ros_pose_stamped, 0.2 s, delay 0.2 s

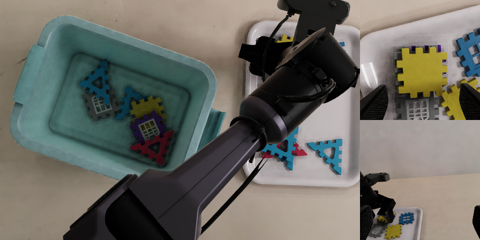R 188 -281 225, 99 11 -12, 9 -99 -12, 100. L 393 -107 37, 19 -14 -97, -23 -97 9, 72. Camera 264 103 729, 5 -6 -100, 3 -100 7
right_pose: {position: {x: 0.1877, y: -0.2815, z: 0.2251}, orientation: {x: -0.748, y: 0.004, z: -0.660, w: 0.074}}
right_gripper: {position: 0.0998}
left_pose: {position: {x: 0.3932, y: -0.1069, z: 0.0374}, orientation: {x: 0.987, y: -0.111, z: 0.104, w: 0.060}}
left_gripper: {position: 0.0715}

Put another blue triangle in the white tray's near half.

right_pose: {position: {x: 0.1877, y: -0.2815, z: 0.2253}, orientation: {x: -0.747, y: 0.004, z: -0.660, w: 0.074}}
left_pose: {position: {x: 0.3946, y: -0.0958, z: 0.0534}, orientation: {x: 0.986, y: -0.111, z: 0.107, w: 0.059}}
left_gripper: {position: 0.0759}
